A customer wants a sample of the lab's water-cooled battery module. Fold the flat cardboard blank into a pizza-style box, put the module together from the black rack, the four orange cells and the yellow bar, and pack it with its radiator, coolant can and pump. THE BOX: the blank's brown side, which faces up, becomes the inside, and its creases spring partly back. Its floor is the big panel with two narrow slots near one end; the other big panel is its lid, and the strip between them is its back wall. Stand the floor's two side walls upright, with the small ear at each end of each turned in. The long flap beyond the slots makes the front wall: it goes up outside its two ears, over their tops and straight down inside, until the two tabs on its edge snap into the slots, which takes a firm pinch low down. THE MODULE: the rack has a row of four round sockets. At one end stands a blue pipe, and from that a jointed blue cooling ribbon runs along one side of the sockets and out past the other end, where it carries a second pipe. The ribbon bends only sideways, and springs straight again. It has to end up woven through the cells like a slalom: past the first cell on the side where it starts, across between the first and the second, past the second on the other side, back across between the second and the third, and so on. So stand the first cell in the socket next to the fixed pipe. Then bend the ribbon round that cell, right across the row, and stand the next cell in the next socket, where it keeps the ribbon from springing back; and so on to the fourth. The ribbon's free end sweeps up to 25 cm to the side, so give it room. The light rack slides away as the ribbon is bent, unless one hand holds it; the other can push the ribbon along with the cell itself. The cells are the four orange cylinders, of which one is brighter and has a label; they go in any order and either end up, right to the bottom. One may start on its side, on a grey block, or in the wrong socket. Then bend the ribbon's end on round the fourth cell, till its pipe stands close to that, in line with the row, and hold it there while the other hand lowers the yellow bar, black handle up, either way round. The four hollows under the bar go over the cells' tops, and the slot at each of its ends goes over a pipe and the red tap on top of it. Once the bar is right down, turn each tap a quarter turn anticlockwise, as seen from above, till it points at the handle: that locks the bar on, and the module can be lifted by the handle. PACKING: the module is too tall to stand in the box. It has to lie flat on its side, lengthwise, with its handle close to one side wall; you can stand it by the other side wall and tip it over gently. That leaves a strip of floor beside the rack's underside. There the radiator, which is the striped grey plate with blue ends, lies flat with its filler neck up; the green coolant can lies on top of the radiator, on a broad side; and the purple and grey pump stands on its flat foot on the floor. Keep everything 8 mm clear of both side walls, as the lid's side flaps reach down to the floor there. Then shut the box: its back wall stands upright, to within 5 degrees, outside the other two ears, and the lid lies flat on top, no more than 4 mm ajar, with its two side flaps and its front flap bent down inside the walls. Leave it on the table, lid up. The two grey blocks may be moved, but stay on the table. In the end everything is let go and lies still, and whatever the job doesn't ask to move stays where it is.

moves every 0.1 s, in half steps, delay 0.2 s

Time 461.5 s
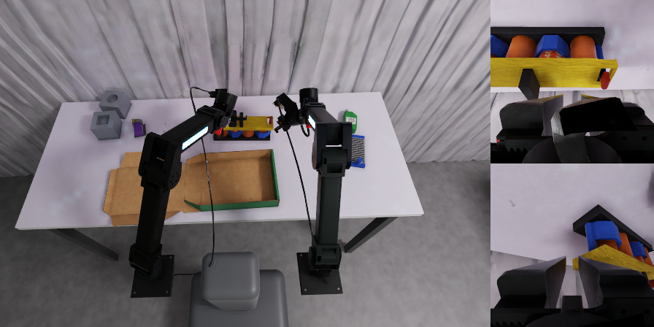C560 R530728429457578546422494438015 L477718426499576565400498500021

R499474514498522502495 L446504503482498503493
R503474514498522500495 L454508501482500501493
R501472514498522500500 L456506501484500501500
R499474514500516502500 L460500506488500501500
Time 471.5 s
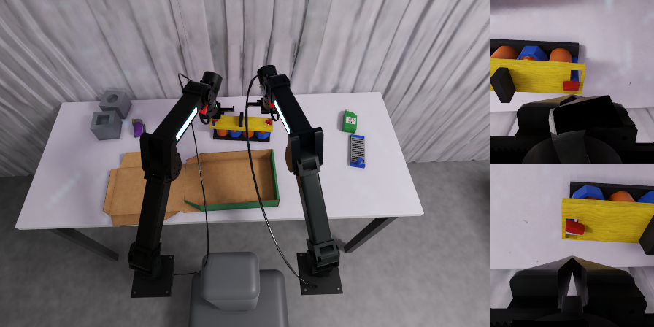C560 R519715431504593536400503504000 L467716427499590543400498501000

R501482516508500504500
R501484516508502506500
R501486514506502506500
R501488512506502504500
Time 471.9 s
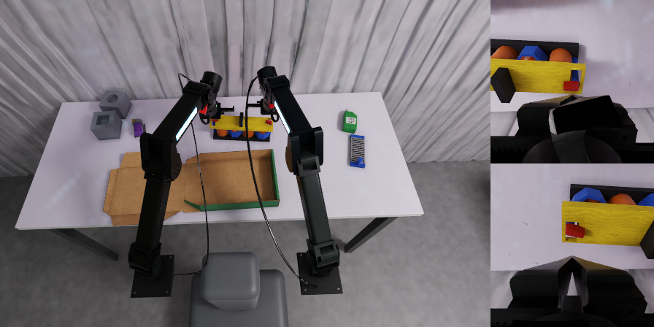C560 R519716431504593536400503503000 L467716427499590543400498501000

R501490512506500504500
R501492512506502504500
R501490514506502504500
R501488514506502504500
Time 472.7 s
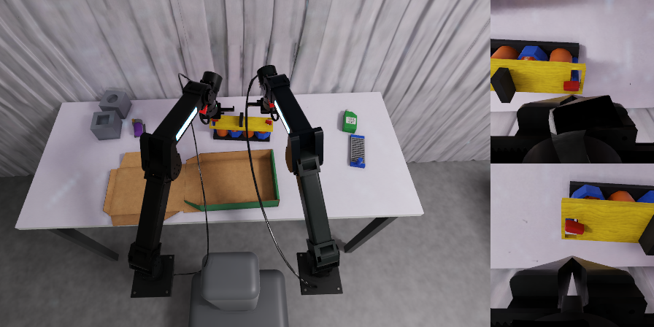C560 R519715431504593537400503503000 L467716427499590543400498501000

R501494512506502504500
R501492512506502504500
R501488514506502506500
R501488514506502504500
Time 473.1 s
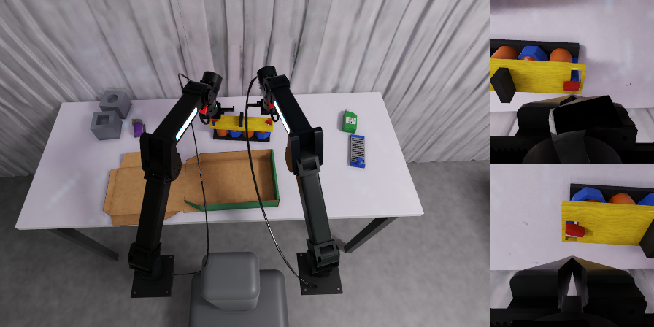C560 R519716431504593536400503503000 L467716427499590543400498501000

R501488514506502504500
R503494510506502504500
R503496510504500504500
R501490512506500504500
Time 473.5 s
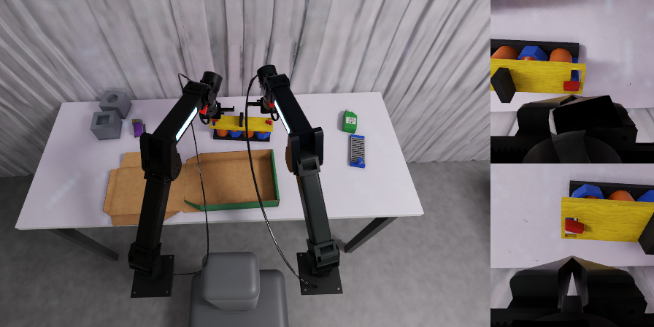C560 R519715431504593537400503503000 L467716427499590543400498501000

R501486514506502506500
R501490512506502504500
R501490512506502504500
R501492512506502504500
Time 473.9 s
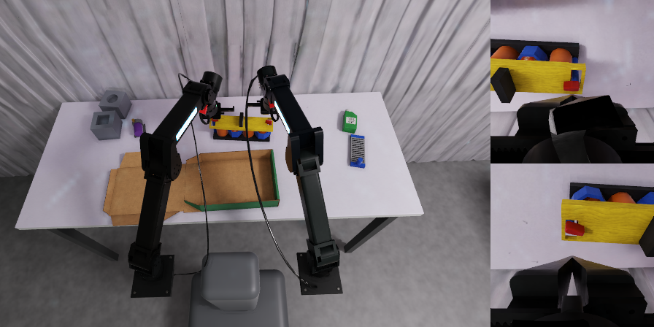C560 R519715431504593536400503503000 L467716427499590543400498501000

R501490514506502504500
R501490514506502504500
R503490512506500504500
R503494510504500504500
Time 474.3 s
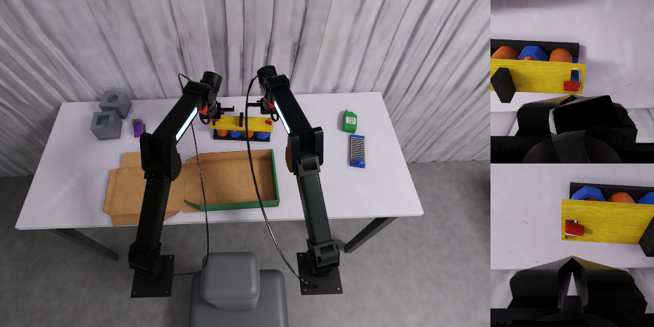C560 R519715431504593537400503503000 L467716427499590543400498501000

R503492512506502504500
R501490514506502504500
R501490514506502504500
R501490512516502505514 L470506502500498500514
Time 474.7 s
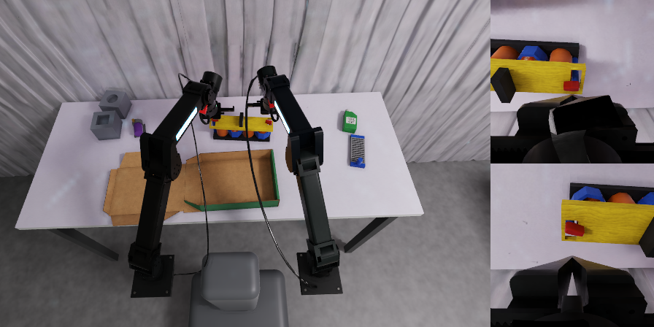C560 R519715431504593536400503503000 L467716427499590543400498501000

R499494510524502503507 L442512502500494500509
R495480518534502504500 L427512508502492500505
R483470521538502506500 L427510510504494500506
R477474515538502506505 L431512508504496500507
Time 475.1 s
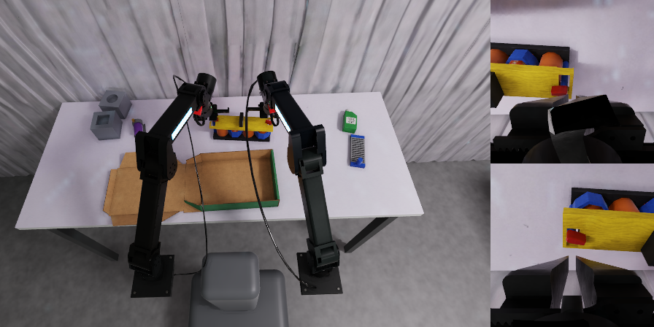C560 R519717429505591541400504504007 L460718427498591541400498498009

R473476510536502506505 L438512506504496500505
R473474510536504506507 L436512506504494500509
R473472510538504506505 L431510508504494498508
R473472508536504506500 L435510508504494498500
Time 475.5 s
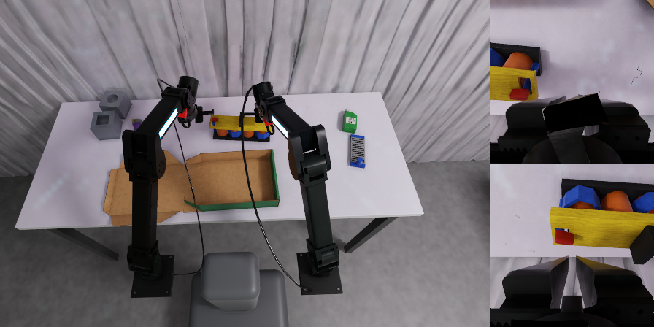C560 R514717427505583556400503504010 L446721427495591542400498494017

R473472508536502506505 L433512508504494500509
R474470506536502506505 L432512506504496500509
R476470507536504506500 L436510506504496500505
R474470504536504506505 L434510506504494500508
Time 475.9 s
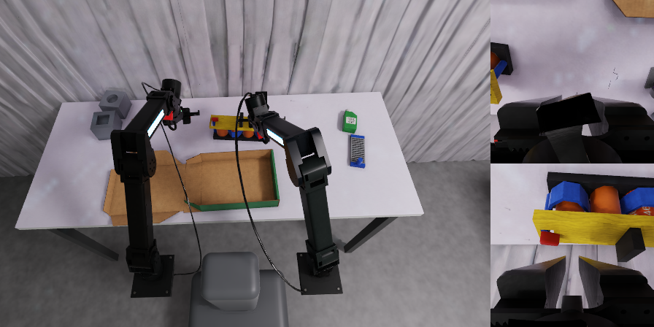C560 R509717425506572569400503505016 L432724428493590542401498489028

R472470504536502506505 L432512506504494500508
R474470504534502506500 L436512506502496500505
R474468502536502506505 L434514506502496500509
R474468500536502506505 L430518506502494500508
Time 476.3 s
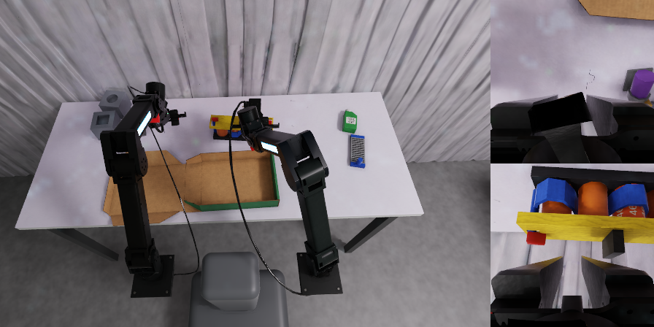C560 R504717422506560580400503506022 L418726428491590543401497485038

R474470500534502506500 L434518506
R474474500534502506505 L434518506502496500509
R476480497534502504500 L431518508504494500508
R476480497532500504500 L435518508504494500505
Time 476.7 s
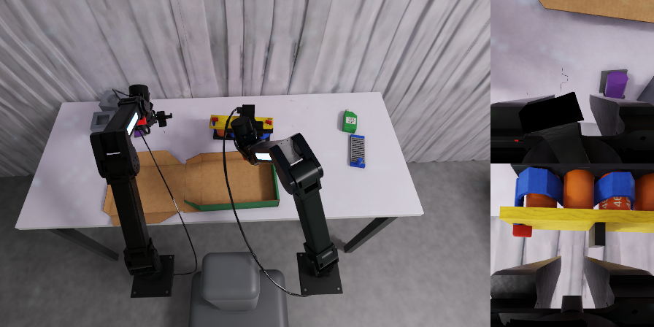C560 R498716420507543590400502507029 L402729428489590543402497480049

R476478497532500504505 L435518508502496498509
R480478499530502506505 L441516506502496498508
R484482497526502506500 L450514503
R488482499522500505500 L460514504500498500500
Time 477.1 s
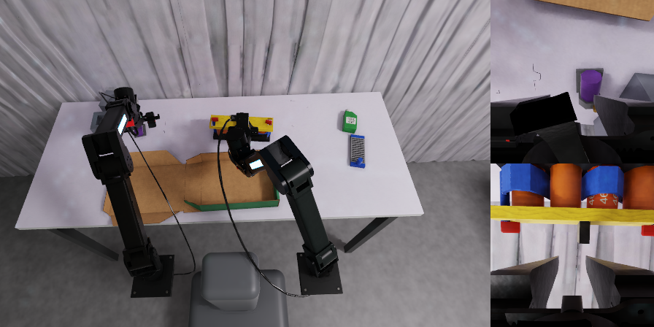C560 R493716418507529595400501507034 L391732429487589544403497476059

R496482502516500505500 L480510505
R500494504516500503505 L494508502
R500504506518500503505 L500506502
R500508504516500503500 L500506502
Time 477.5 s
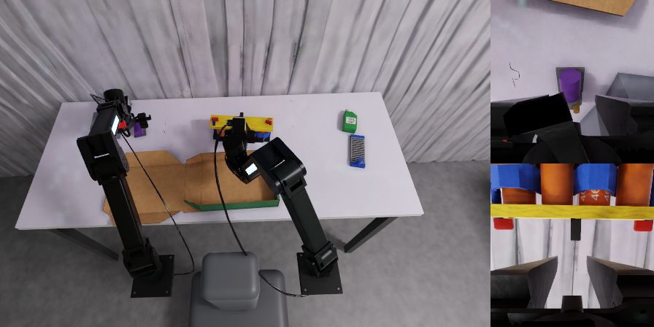C560 R491715417508520598400500508036 L384733429486589544403497474061

R500498506516498505500 L500506502
R500494506516498505500 L500506502
R500496506516498505500 L500506502
R500498506516500505500 L500506502
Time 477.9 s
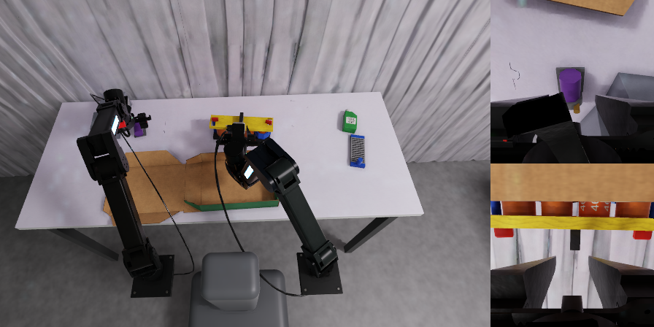C560 R491720416508513599400501508040 L384733429486589544403497475061

R500494506514500505500 L500504502
R500488504510498505500 L500504502
R500484506508498504500
R502486506506498504500
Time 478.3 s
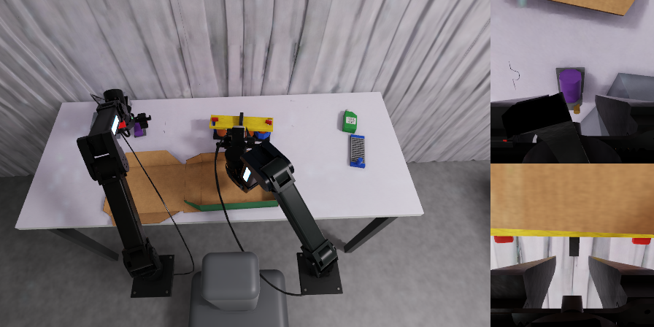C560 R491722416509508599400500509040 L384734429486589544403497475061

R502488504506498504500 L502504500
R502488504506498504500 L502504500
R502488504
R502490504
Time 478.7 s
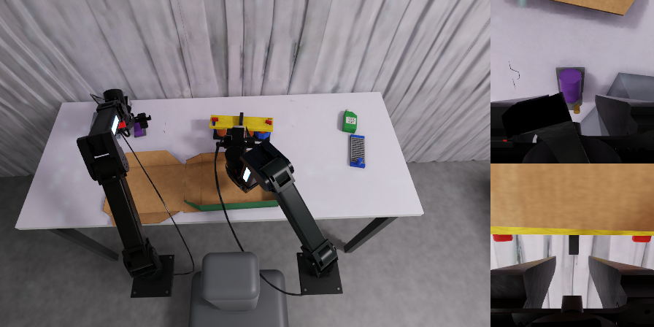C560 R490721417508507599400499509040 L384734429486589544403497475061

R502490504
R502494504
R502494504
R502494504
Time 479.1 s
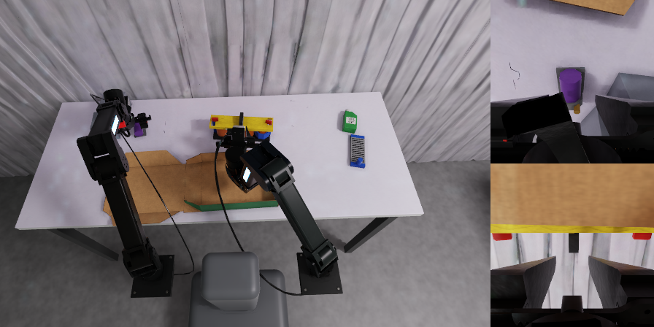C560 R490721417508506599400499509040 L384734429487589544403498475061

R502494504
R502494504
R500494504
R500496502
hold
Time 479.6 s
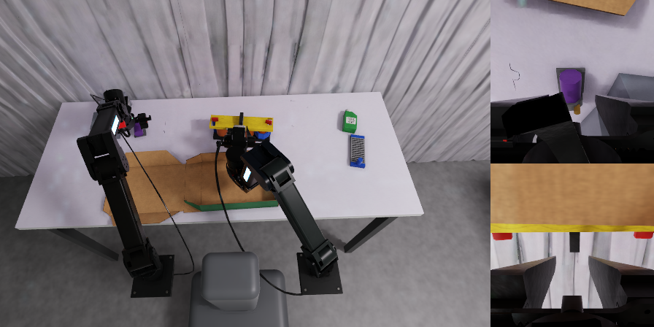C560 R491720417508505600400498508040 L384734429487589544403498475061

hold
R500506528500502500500 L497526514
R501514554 L494550528500498500500
R503520556498504498500 L494552526
R507520549 L493536520
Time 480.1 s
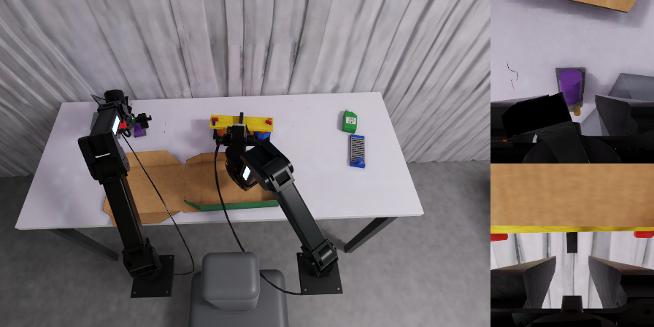C560 R490720420508504600400497508040 L383737431487589544403498475061

R504512536498502498460 L493516518504498500460
R500506526498500498460 L495512514502498500460
R499504514498500498476 L497506510502498500460
R504504506498502500487 L498502504500498500467
